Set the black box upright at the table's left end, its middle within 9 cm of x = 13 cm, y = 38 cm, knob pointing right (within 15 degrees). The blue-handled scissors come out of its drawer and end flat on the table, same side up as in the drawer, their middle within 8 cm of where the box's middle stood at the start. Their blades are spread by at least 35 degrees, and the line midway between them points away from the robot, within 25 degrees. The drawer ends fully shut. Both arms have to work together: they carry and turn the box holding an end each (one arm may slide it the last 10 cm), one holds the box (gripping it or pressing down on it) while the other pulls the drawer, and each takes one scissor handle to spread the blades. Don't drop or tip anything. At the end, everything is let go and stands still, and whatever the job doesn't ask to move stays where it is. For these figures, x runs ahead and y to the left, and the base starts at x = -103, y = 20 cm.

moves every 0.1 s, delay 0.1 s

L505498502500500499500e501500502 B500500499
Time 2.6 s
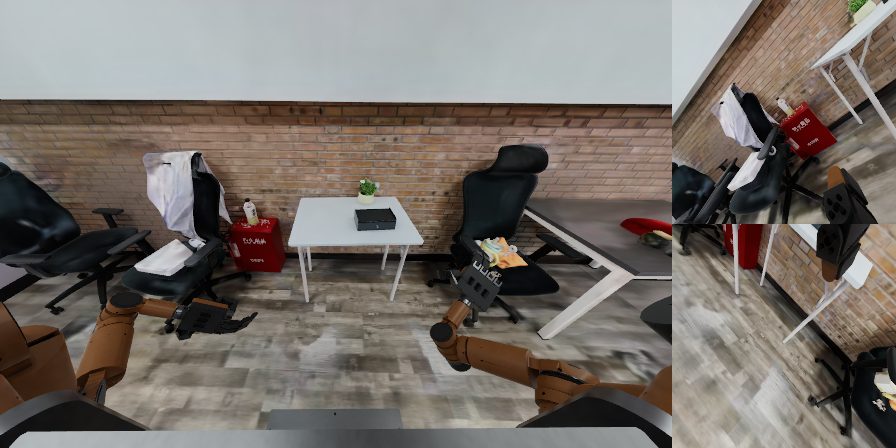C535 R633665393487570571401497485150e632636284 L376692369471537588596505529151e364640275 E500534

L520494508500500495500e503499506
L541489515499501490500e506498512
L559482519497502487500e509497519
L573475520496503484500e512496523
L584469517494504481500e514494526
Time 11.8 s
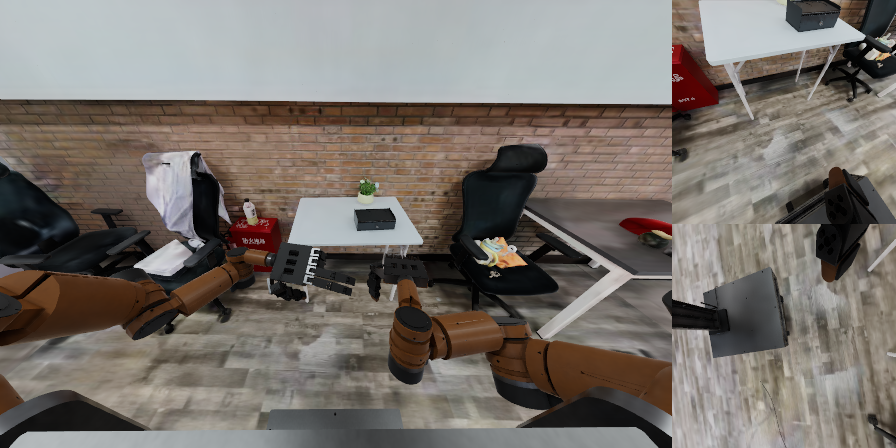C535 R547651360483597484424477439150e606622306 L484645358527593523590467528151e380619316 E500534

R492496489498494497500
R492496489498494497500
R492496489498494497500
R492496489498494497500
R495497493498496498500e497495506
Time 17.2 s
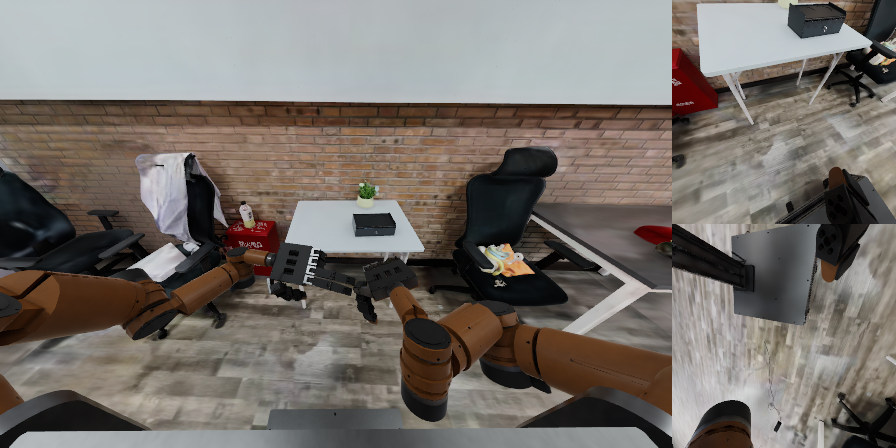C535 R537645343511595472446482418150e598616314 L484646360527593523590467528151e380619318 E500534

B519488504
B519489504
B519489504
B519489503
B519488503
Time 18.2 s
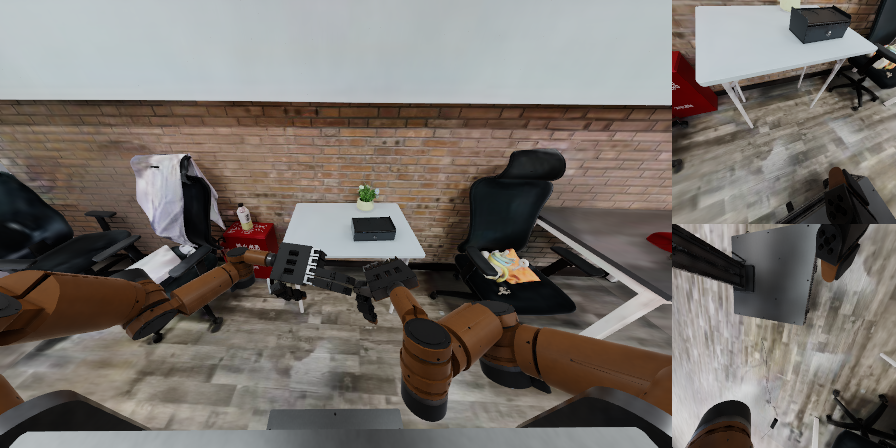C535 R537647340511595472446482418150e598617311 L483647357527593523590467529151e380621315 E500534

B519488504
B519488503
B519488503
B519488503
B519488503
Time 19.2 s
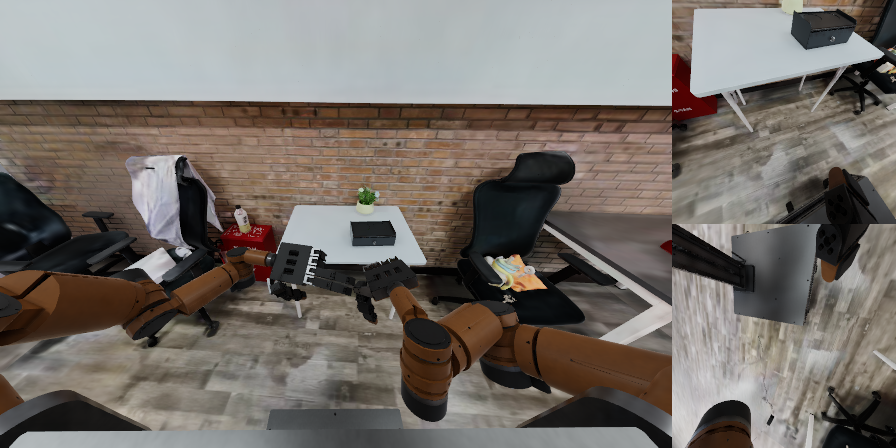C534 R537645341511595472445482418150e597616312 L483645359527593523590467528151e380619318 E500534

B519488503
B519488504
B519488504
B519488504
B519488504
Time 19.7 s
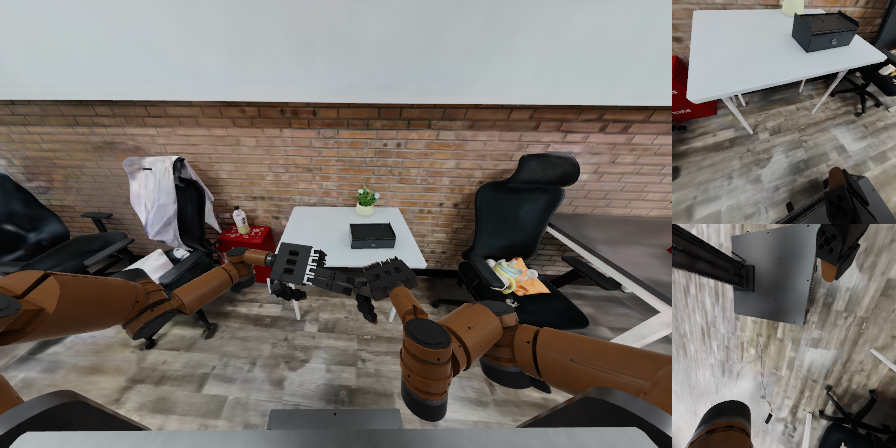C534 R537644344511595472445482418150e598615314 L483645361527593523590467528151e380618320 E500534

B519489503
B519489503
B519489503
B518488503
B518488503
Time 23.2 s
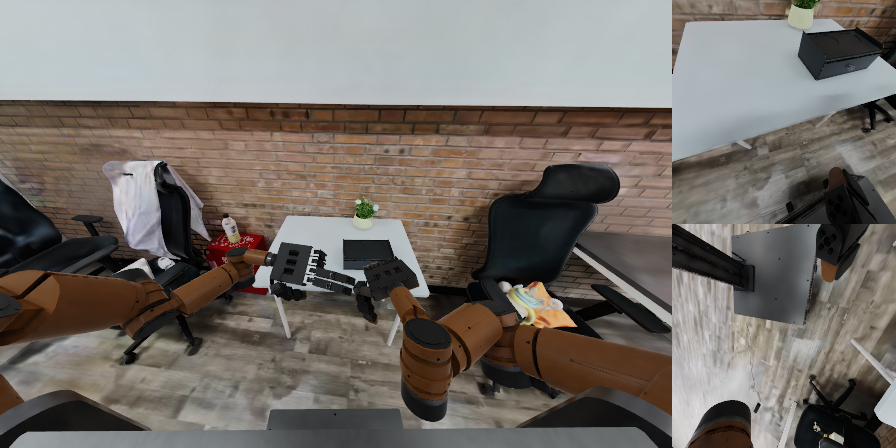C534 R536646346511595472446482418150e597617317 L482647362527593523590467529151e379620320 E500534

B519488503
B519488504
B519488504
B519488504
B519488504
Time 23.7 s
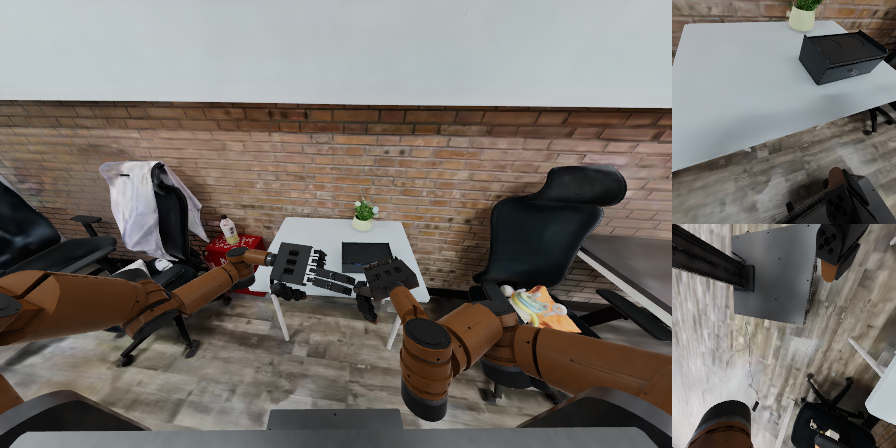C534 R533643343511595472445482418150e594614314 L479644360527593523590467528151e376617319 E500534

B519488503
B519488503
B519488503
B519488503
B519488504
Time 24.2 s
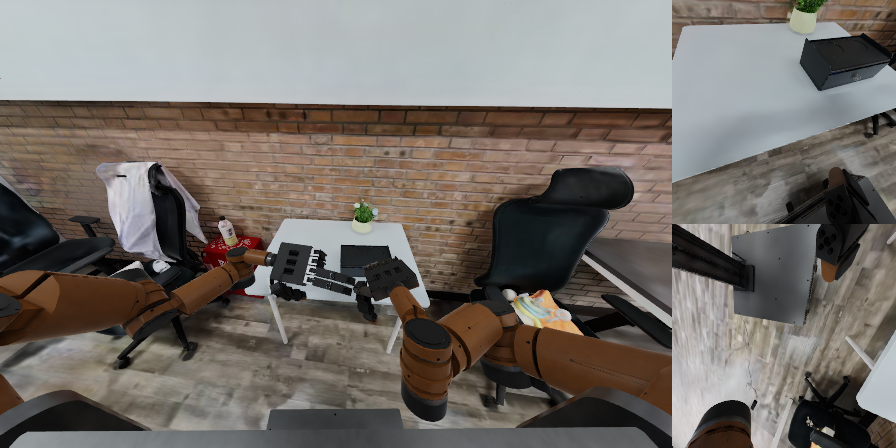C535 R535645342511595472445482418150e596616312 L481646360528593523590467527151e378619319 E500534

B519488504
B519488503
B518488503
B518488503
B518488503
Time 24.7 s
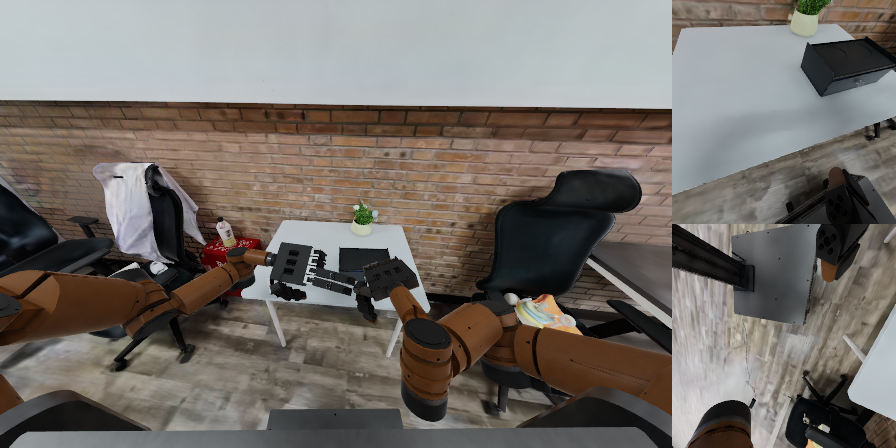C534 R544644345511595472447482417150e605614316 L490644361527593523590467529151e387618318 E500534

B519488504
B519488504
B519488504
B519488504
B519488503
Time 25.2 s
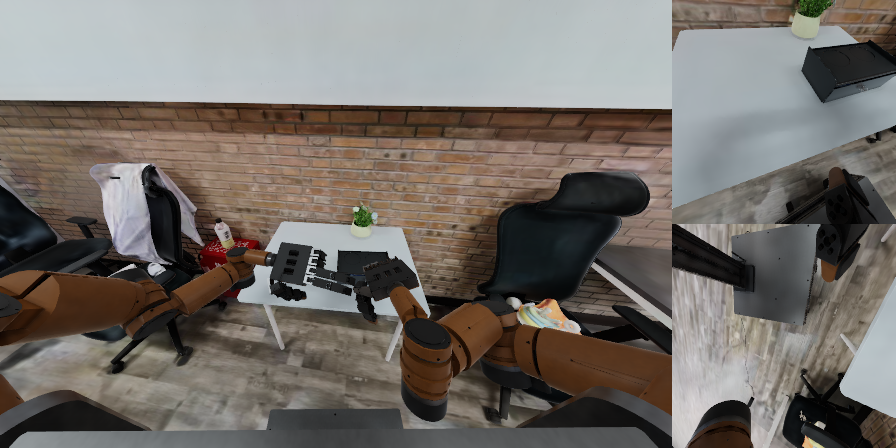C534 R534645345511595472446482418150e595616315 L481646362527593523590467528151e377620320 E500534

B519488503
B519488503
B519488503
B519488503
B519488504
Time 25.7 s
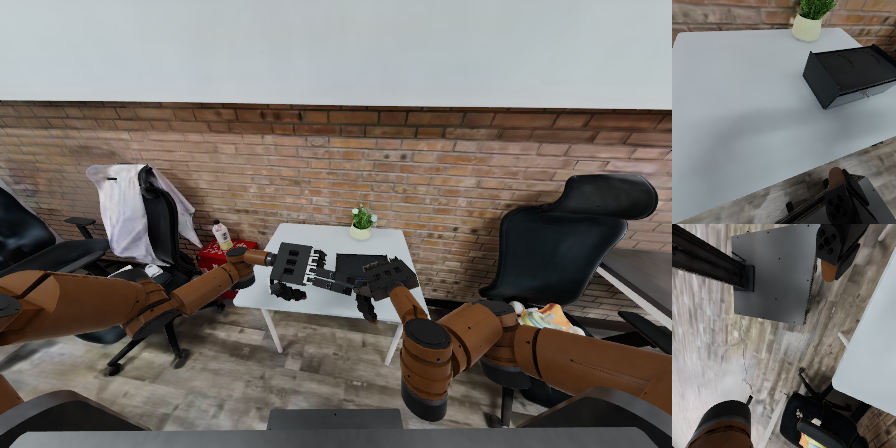C535 R536643348511595472445482418150e597614318 L483644365527593523590467528151e379617324 E500534

B519488504
B519488504
B518488503
B518488503
B518488503
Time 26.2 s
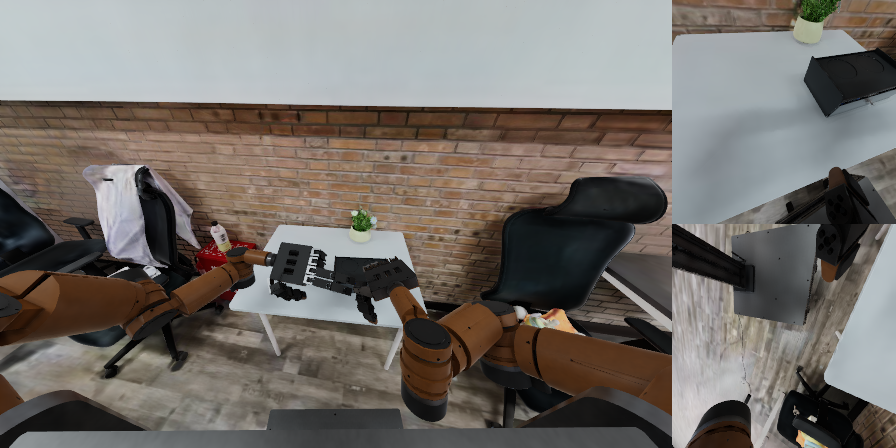C536 R537646340511595472445482419150e597617310 L483647358528593523590467527151e379620318 E500534

B519488503
B519488504
B519488504
B519488503
B519488504
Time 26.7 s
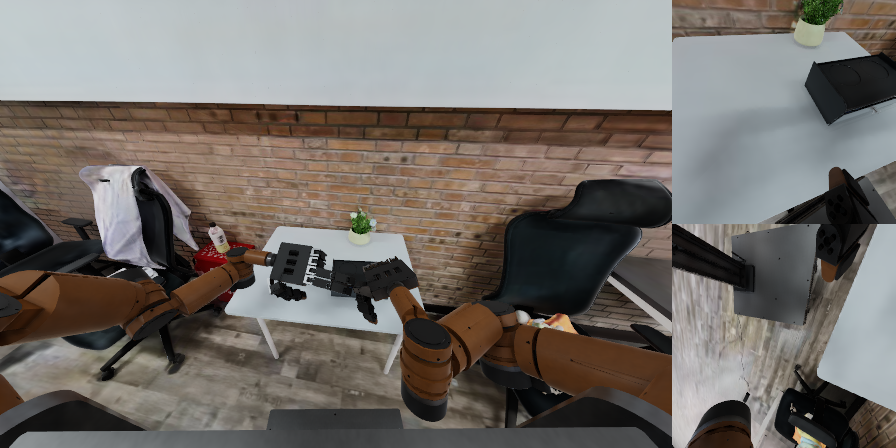C534 R535643341511595472446482418150e596614311 L482643358527593523590467528151e378617316 E500534

B519488503
B519488503
B519488503
B519488504
B519488504
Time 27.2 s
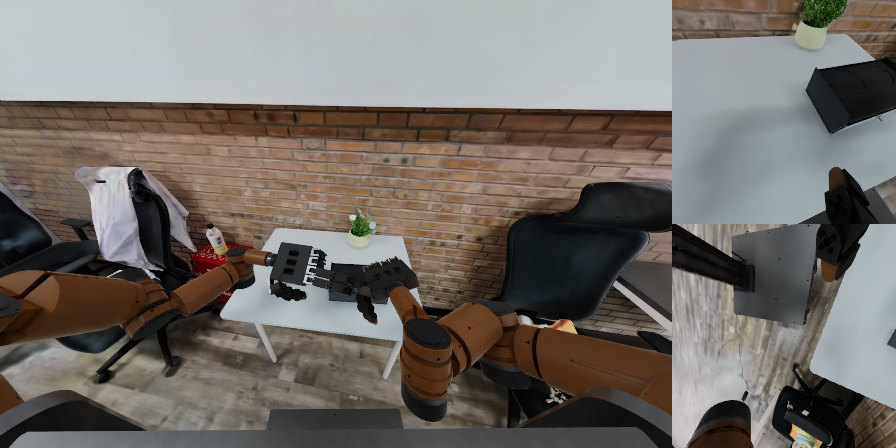C534 R538642343511595472447482417150e599613314 L484643359527593523590467529151e381616316 E500534

B518488504
B518488503
B518488503
B519488503
B519488503
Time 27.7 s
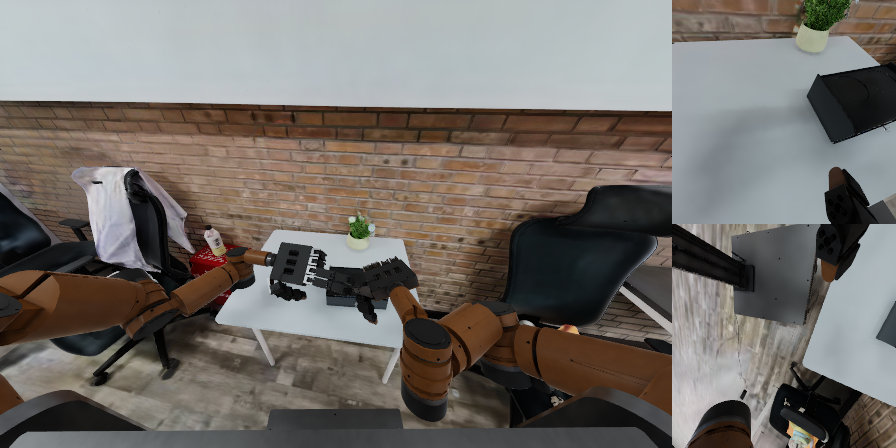C534 R535642343511595472445482418150e596613314 L481643360527593523590467528151e378617319 E500534

B519488503
B519488504
B519488504
B519488504
B519488504
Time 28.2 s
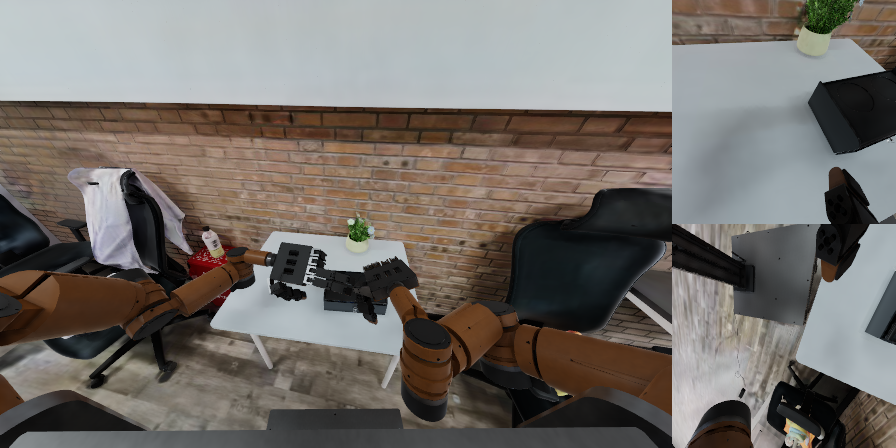C535 R536645342511595472445482418150e597616312 L482646359527593523590467528151e379620319 E500534

B519488503
B518488503
B518488503
B518488503
B519488503
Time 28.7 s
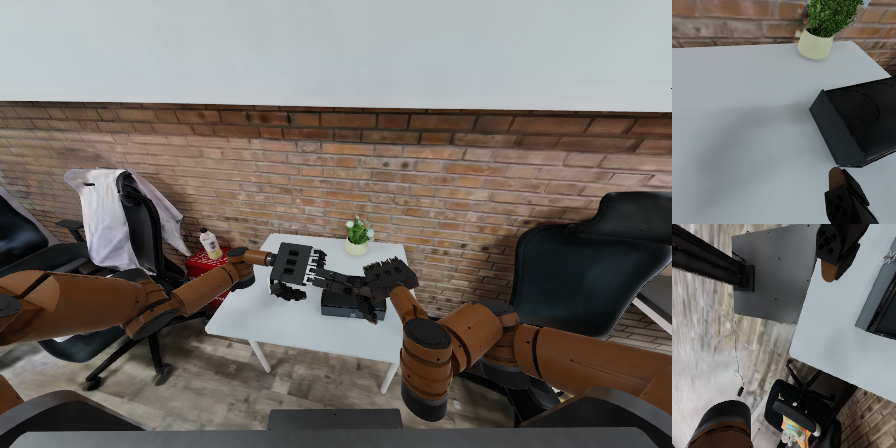C535 R538643341511595472446482418150e598613312 L484643358527593523590467528151e380617316 E500534

B519488504
B519488504
B519488504
B519488503
B519488503
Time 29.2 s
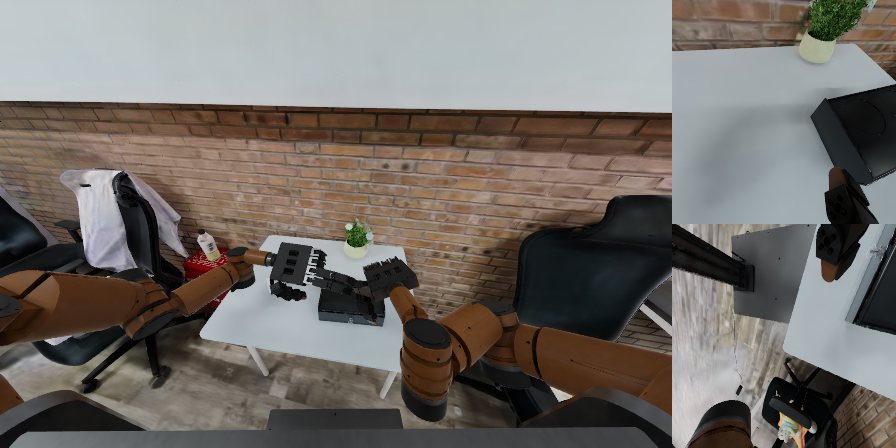C535 R535644341511595472445482419150e596615311 L482644359528593523590467527151e378618319 E500534

B519488503
B518488504
B518488503
B518488503
B519488504
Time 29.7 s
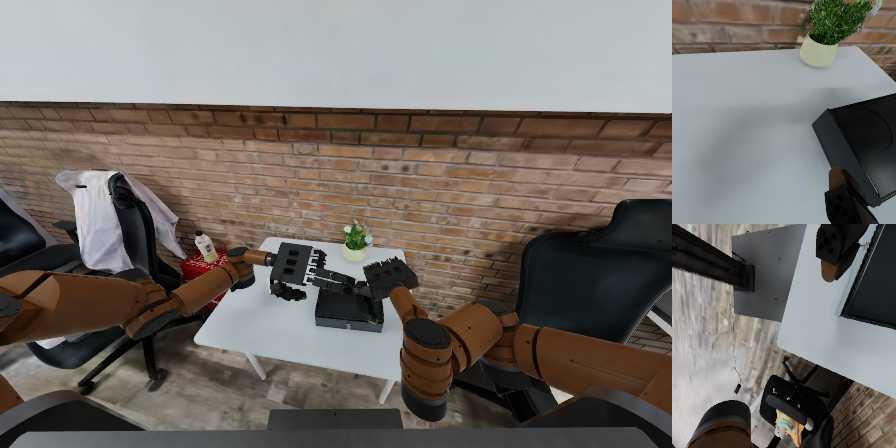C534 R538643341511595471444482419150e598614311 L484644359528593523590467527151e380617319 E500534

B519488504
B515490503
B510493502
B506495501
hold
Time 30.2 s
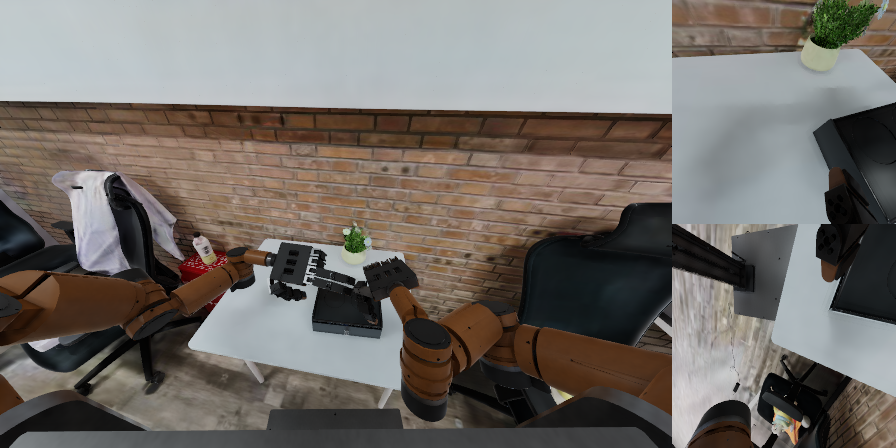C534 R537642345511595472445482419150e597613315 L483643363528593523590467527151e379616322 E500534

hold
hold
hold
R500503497 L501502498500501500465
R501506495 L502504496500501500465
R502507494500501500500 L502504495500501500466
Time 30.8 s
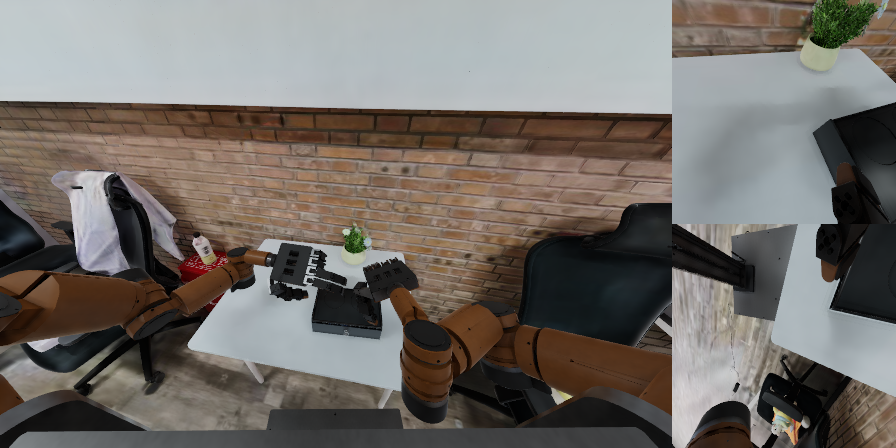C535 R538644338511595472445482418150e599614309 L485644356528593523590467527117e381617315 E500534

R503507494 L502504494500501500467
R502508493 L502505494500501500467
R502508493 L502505494500501500467
R502510496501500501500 L502506496500500500484
R501512498 L501508498500500500484
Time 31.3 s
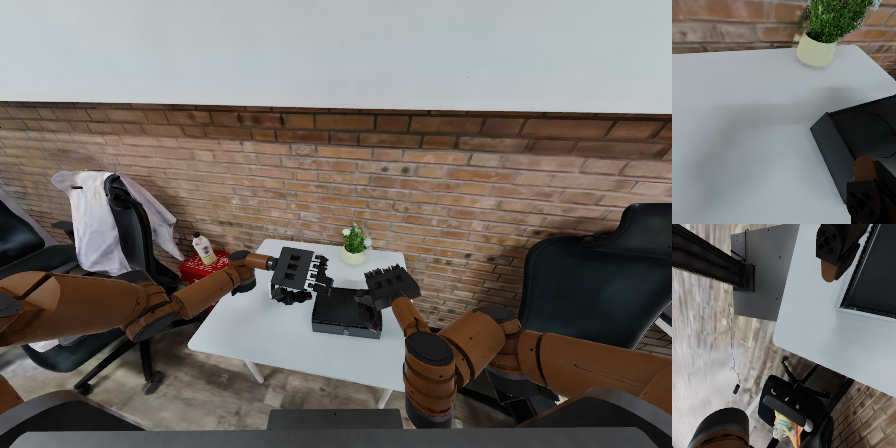C535 R539648335510595472445482419150e600616307 L486646353528593523591466526042e382618314 E500534

R501512498 L500508499
R501510499 L500506499
R501507499 L501504499
R501507500 L501505499
R500507500 L500505499
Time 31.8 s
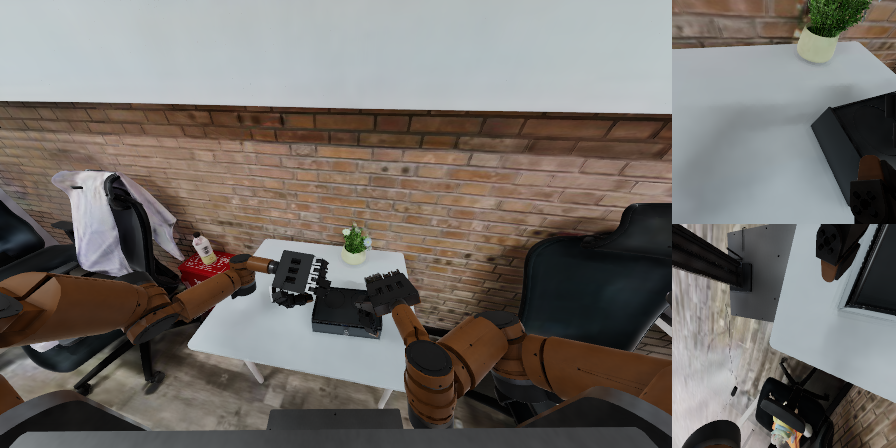C535 R539653334509596472445482419150e602619305 L486650352528593523591466526033e383618313 E500534

R500507500 L500504499
R500506500 L500504500
R501506500 L500504500
R501505500 L500503500
R500505500 L500503500
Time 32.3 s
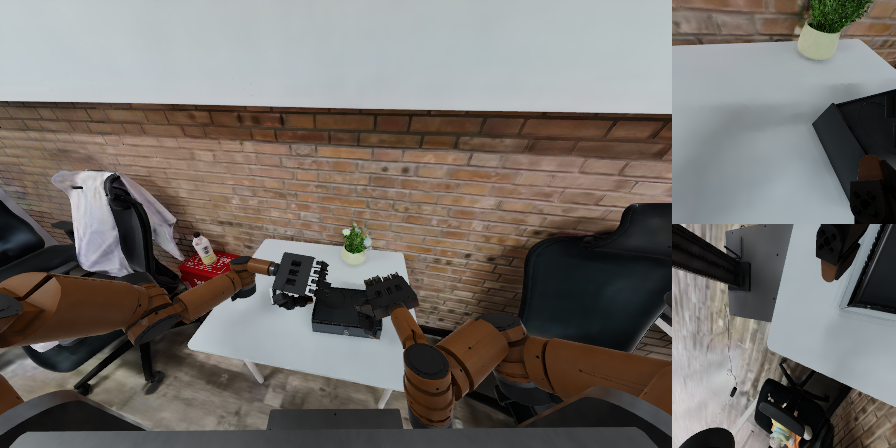C535 R539656334510596472445482419150e604620304 L486652352528593523591467526033e383619313 E500534

R500504500 L500503500
R501504500 L500502500
R500503500 L500502499
R500503500 L500502499
R500503500 L500502500
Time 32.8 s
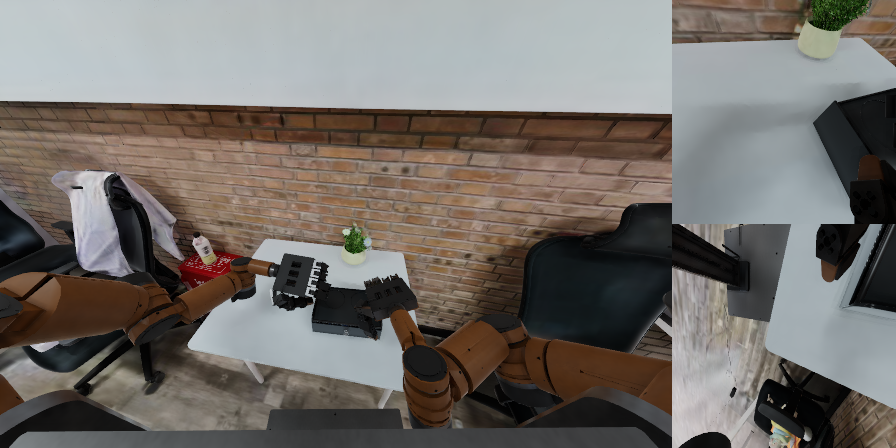C535 R539658334510596472445482419150e604620304 L486653352528593523591467526033e384619313 E500534

R500503500e499497504
R500502500e499497504 L501501500
R501501501 L500502500
R501502501
R500503500 L500501500
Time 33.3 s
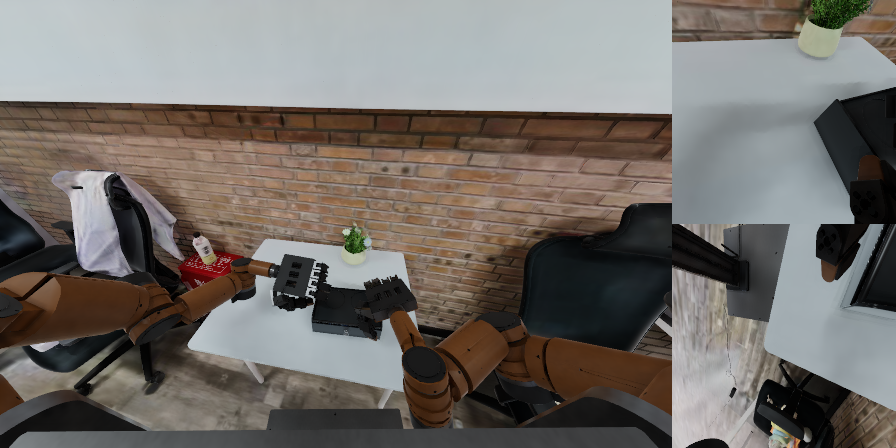C535 R539660334510596472445482419150e604619305 L486654352528593523591467526033e384618313 E500534

R500503500 L500502500
R500502500
R500502500 L501501499
R500502500 L501502499
R500502500
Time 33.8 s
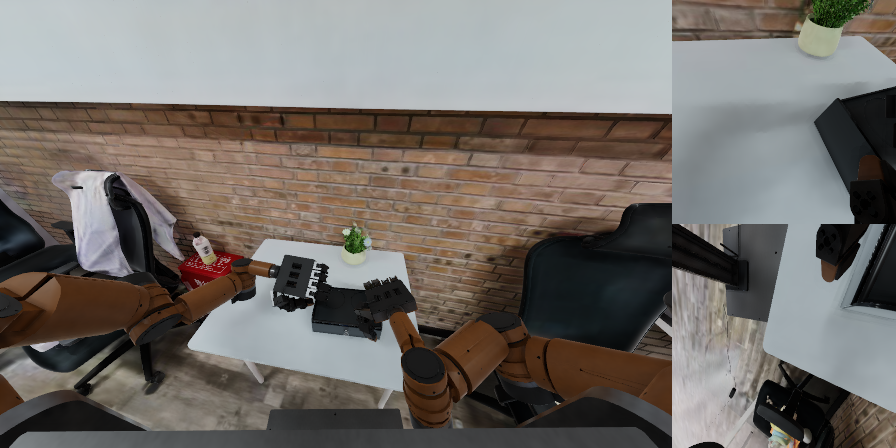C535 R539661334510596472445482419150e605620304 L486655352528593523591467526033e385618313 E500534

hold
hold
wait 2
R501501500 L500501500
R501502500 L500502500
R500502500 L500502500
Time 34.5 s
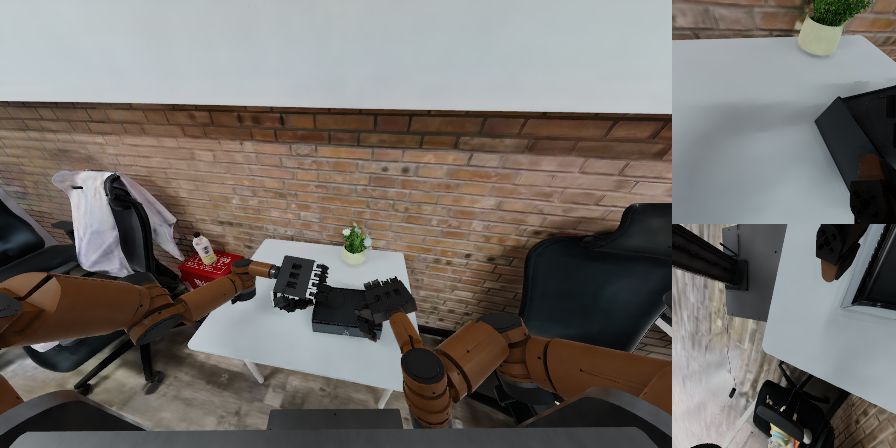C535 R539661334510596472445482419150e605620304 L486656352528593523591467526033e385618313 E500534

R500503500 L500502500
R500503500499501499500 L500502501
R500502500 L500503501
hold
R500501500 L500501500
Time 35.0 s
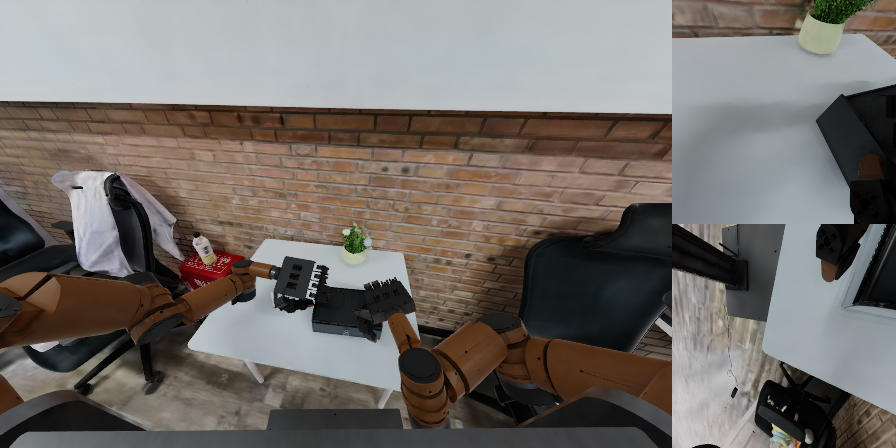C535 R539663334510595472444482419150e604620304 L486657352528593523591467526033e386618313 E500534

R500502500 L500502500
R500503500 L500502500
R501503500 L500502500
R501503500e501497504 L500502500
R500503500e500497505 L500502500
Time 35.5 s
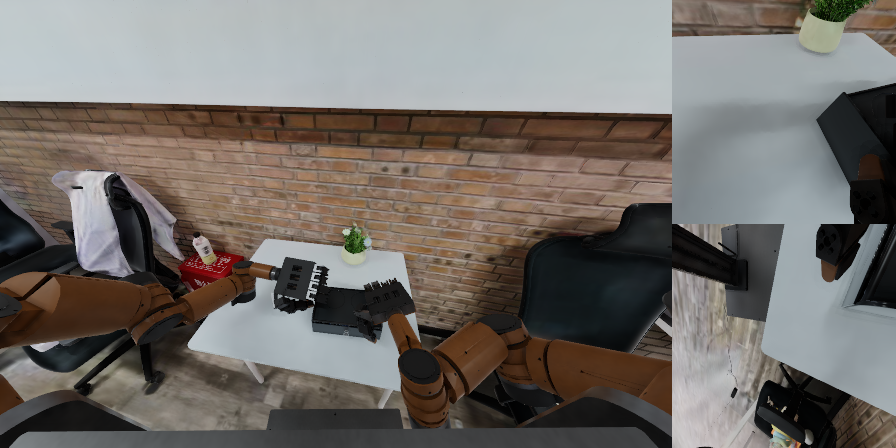C535 R540664334510595471444482419150e605620304 L486658352528593523591467526033e386618313 E500534

hold
hold
hold
L500499500
L500498501
hold
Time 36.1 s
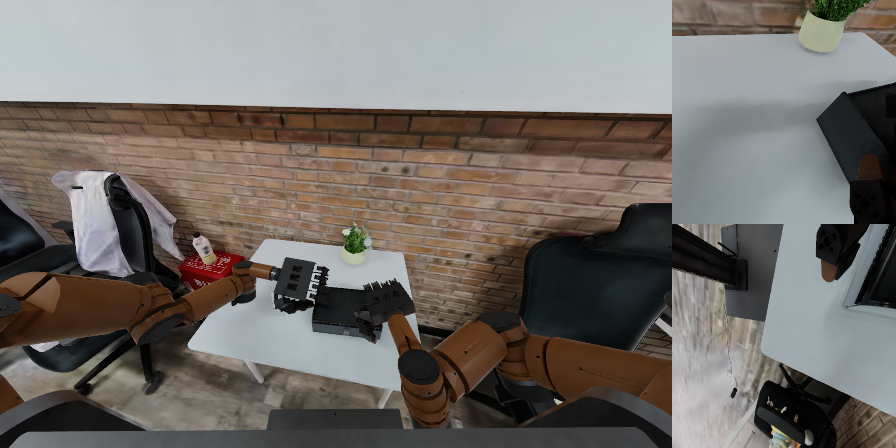C535 R540664334510595472444482419150e605619305 L486658352528593522591467526033e386618313 E500534

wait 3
R500499500500500500494 L500500500500500500489
R500499501500500500494 L500501500500500500489
R500499502500500500487 L500501500500500500491
R500499503500500500489 L501501500500500500492
R501500504500500500486 L501502500500500500496
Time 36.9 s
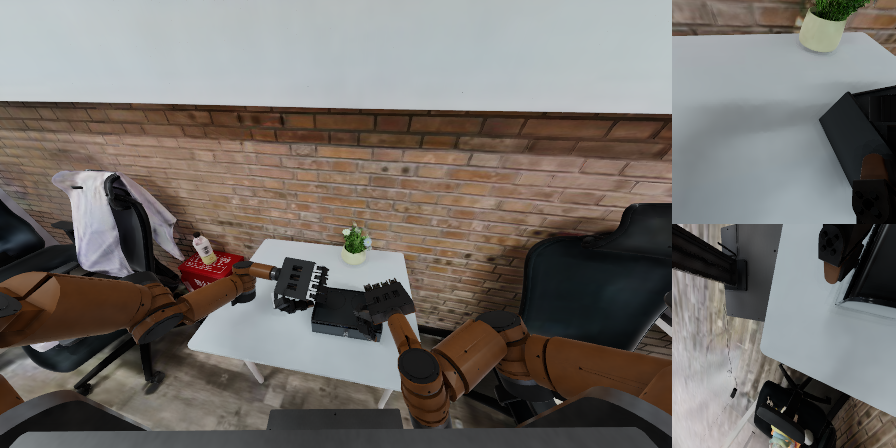C535 R540664335510595471444482419132e605619305 L486658353528593523591467526013e386618313 E500534

R501500506500500500486 L500503500
R501500505500500500487 L500503500500500500496
R501500505500500500491
R500499503 L500501500
L501501500
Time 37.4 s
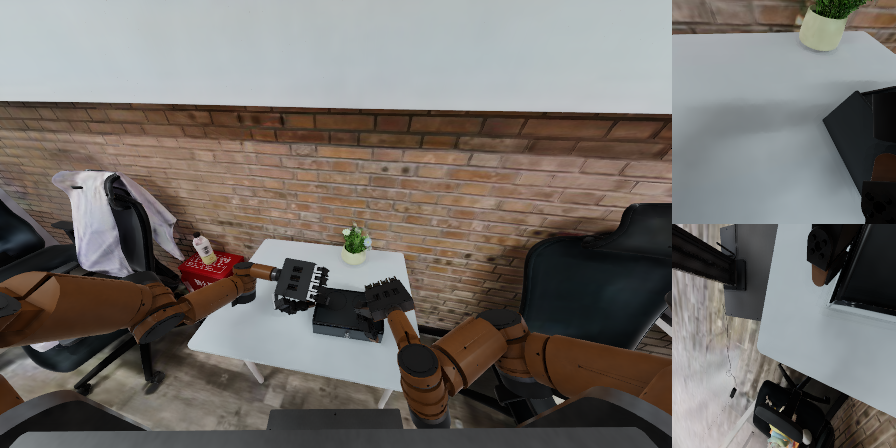C535 R540664337510595472444482419113e605619307 L486659353528593523591467526000e387618313 E500534

R500496500e499495506 L501498500
R500493500e498494507 L501495500
R500488501 L500490500
R499484501 L500486500
R499483500 L500485500
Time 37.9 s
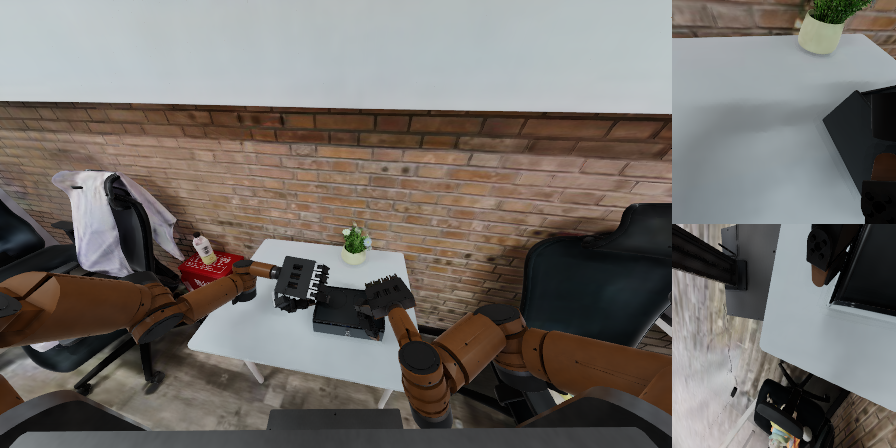C535 R540660337511595472444482419113e604617309 L487655353528593522591467526000e386618313 E500534

R499483500 L500484500
R499490500 L500491500
R499497500
hold
hold
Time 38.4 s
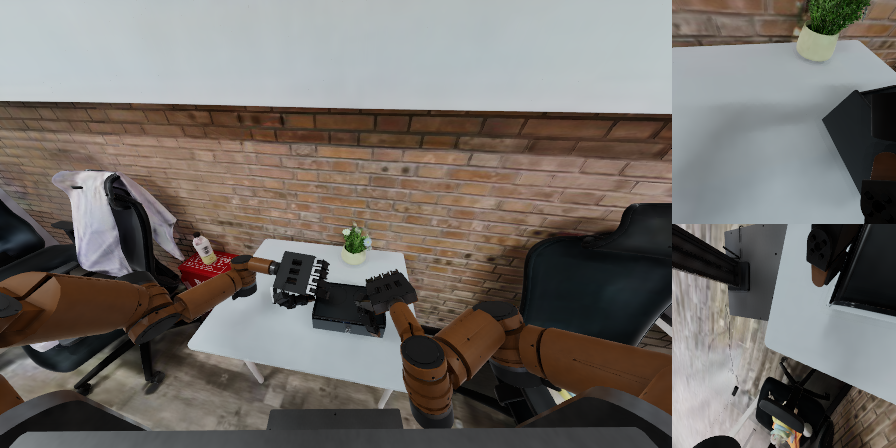C535 R540655337510595472444482419113e602615310 L487651352528593522591467526000e383618313 E500534

B502502506
B503506512
B504509516
B505513520
B506515523
B506516524
B506516525
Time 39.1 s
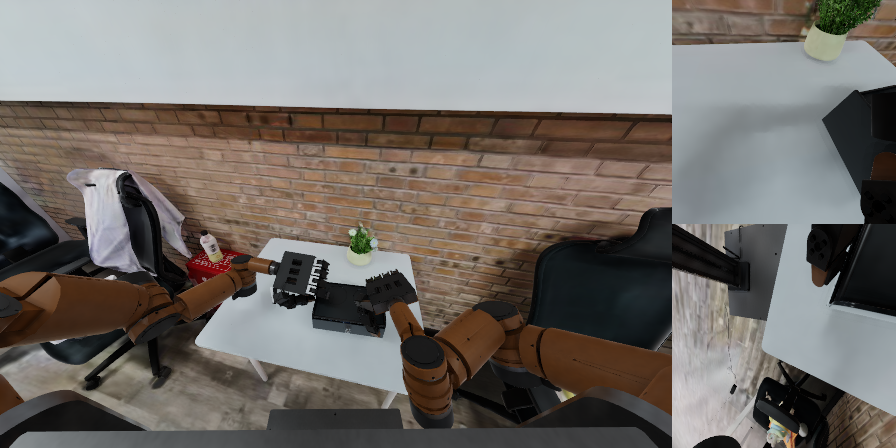C535 R533655338511595472445482419113e596615311 L479650353528593523590467527000e377618312 E500534

B506516525
B506516525
B506516526
B506516526
B506515526
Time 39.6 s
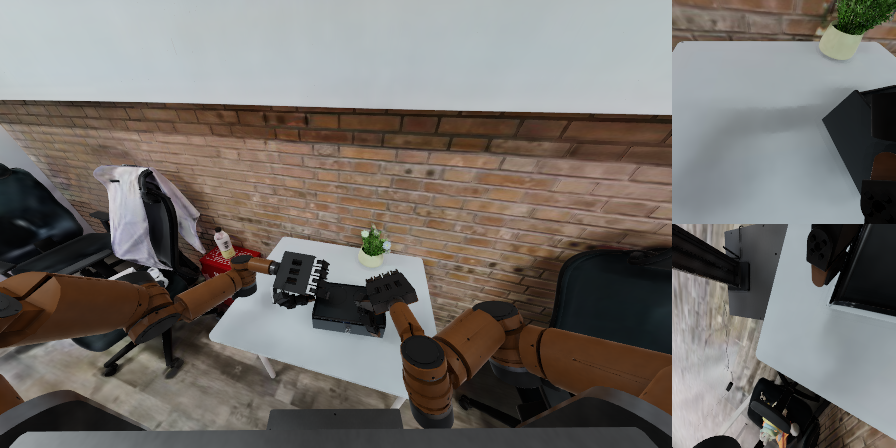C534 R535657342511595472445482419113e599616315 L482652357528593523590467527000e379619317 E500534

B506515526
B506515526
B506516525
B506516525
B506516525
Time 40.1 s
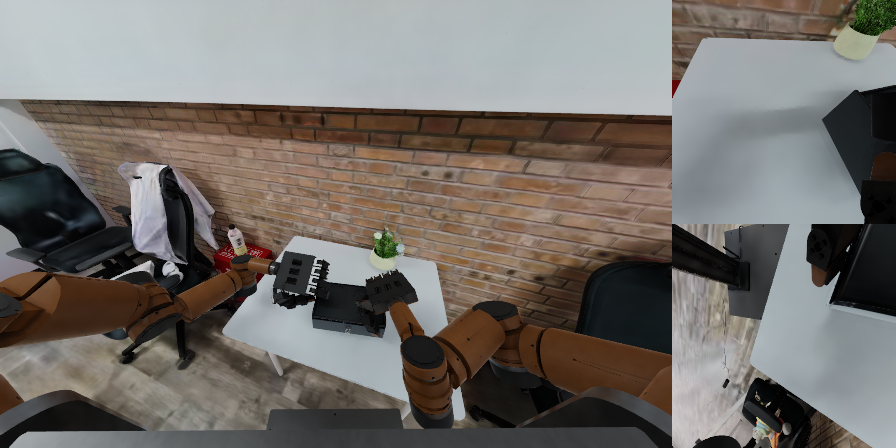C534 R538657340511595472445482419113e601617313 L485652355528593523590467527000e382620314 E500534

B506516525
B506516526
B506516526
B505516526
B505516526
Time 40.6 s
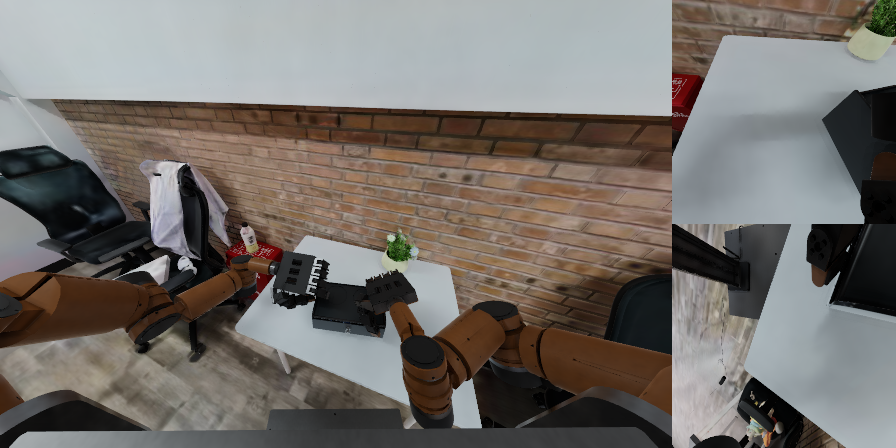C534 R539656341511595472444482419113e602616314 L485652356528593523591467526000e383619317 E500534

B505516526
B505516526
B504516526
B504516525
B503516525
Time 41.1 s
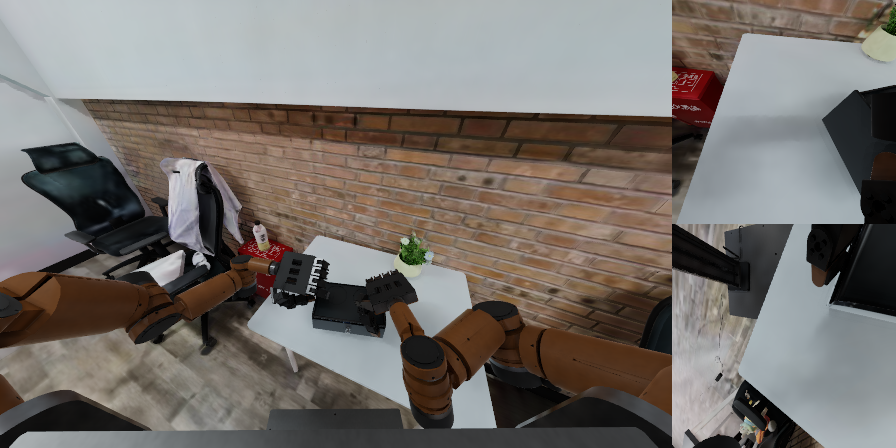C535 R535656340511595472445482419113e599616313 L482651355528593523590467526000e379618315 E500534

B503516525
B503517526
B503517526
B503517526
B503517526
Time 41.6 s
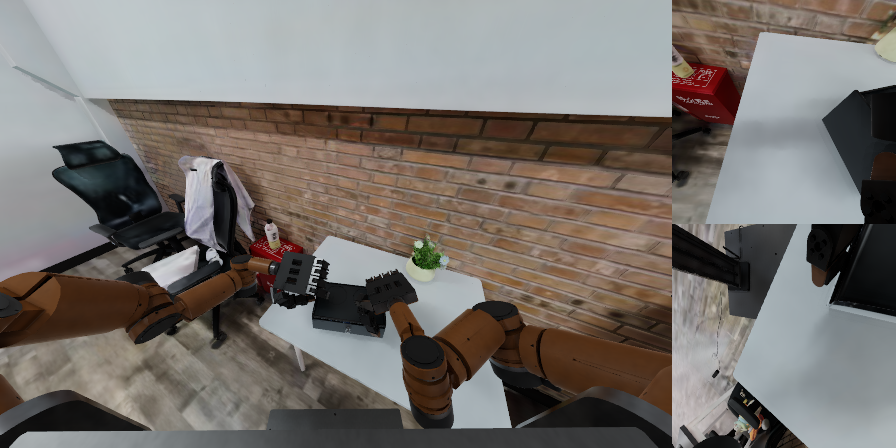C535 R535657338511595472445482419113e598617311 L482652353528593523590467527000e379619313 E500534

B503517526
B503517526
B503517525
B502513520
B501509514
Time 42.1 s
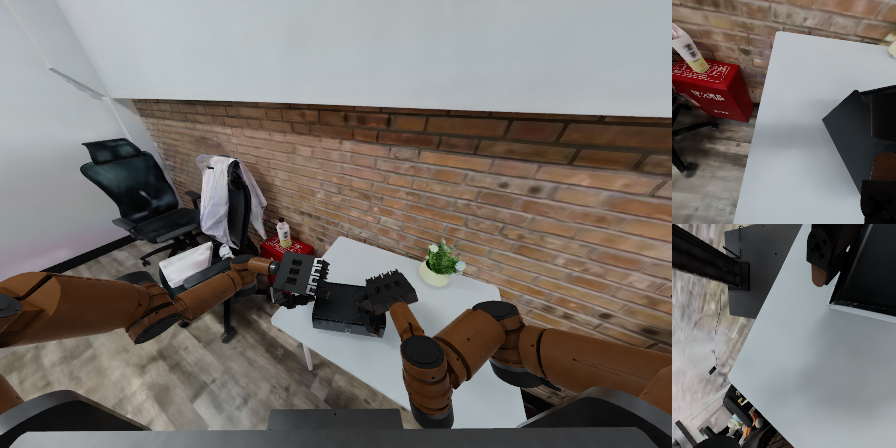C534 R537657340511595472445482418113e601617313 L483652354528593523590467527000e382620313 E500534

B500506509
B500504507
hold
hold
hold
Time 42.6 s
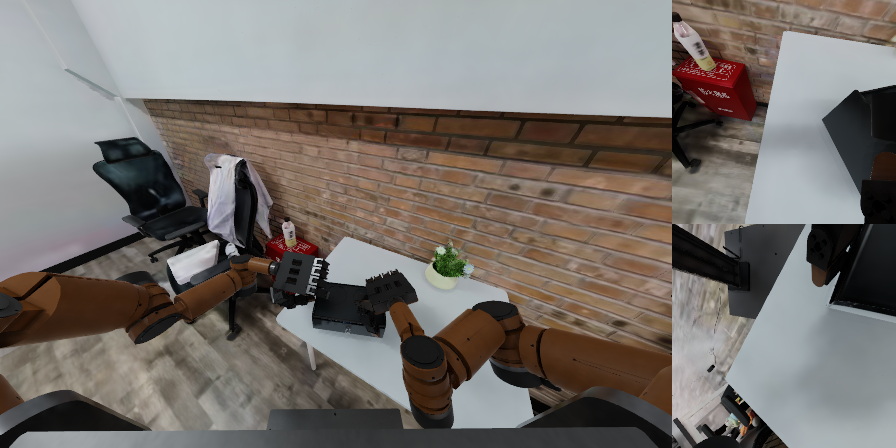C534 R536656339510595472443482420113e599616312 L483652355528593522591467525000e379620316 E500534

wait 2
R499499503500498500500 L499501500500498500500
R499499507500496500500 L497501500500496500500
R499500511500494500500 L496501499500494500500
R498500513500492500500 L495501498500493500500
R499499510500494501500 L496501499500494500500
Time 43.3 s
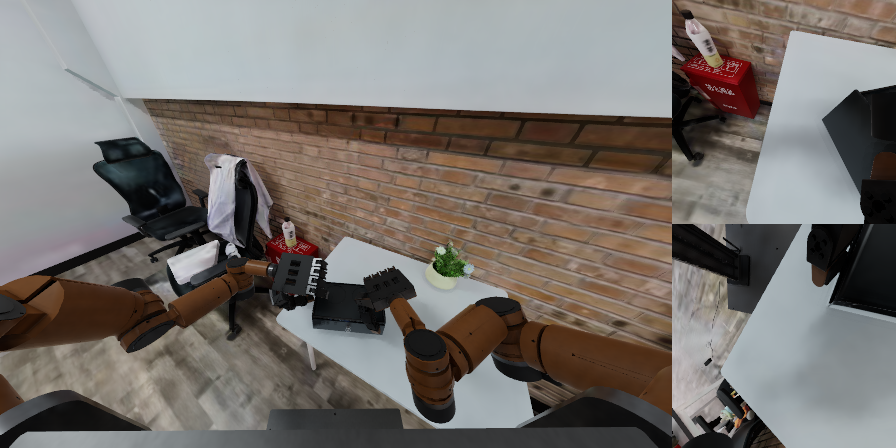C534 R536657343513595472449482416113e602615314 L482652355526593524589467531000e375623313 E500534

R499499511500495501500 L496501499500494500500
R498499513500493500500 L495501499500493500500
R498499514501493500500 L495501498500493500500
R497499514501493500500 L496501498500492500500
R497499514500492500500 L496502498500492500500
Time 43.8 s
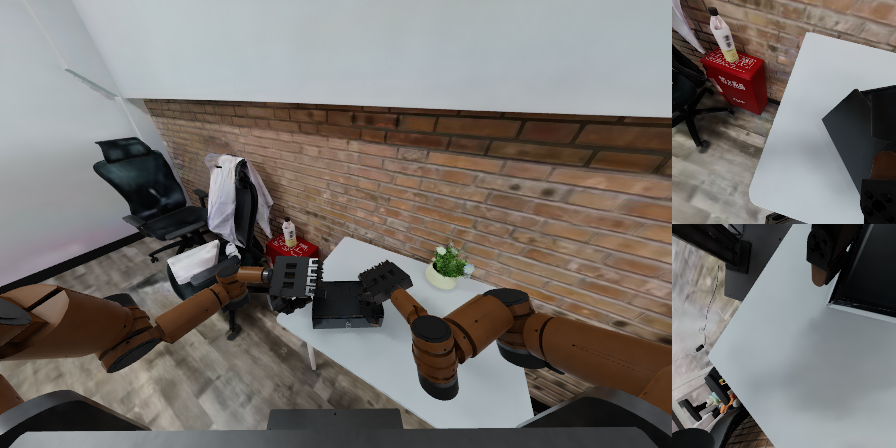C534 R534657350516595475462483409113e610613319 L479651354523593527583467544000e369629304 E500534

R498499515500492500500e516500503 L496502498500493500500
R499499509500496500500e510504498 L498501499500496500500
R498500508500497501500 L498501499500495500500
R497500512500494501500 L497501499500493500500
R498499514500493500500 L497501498500493500500
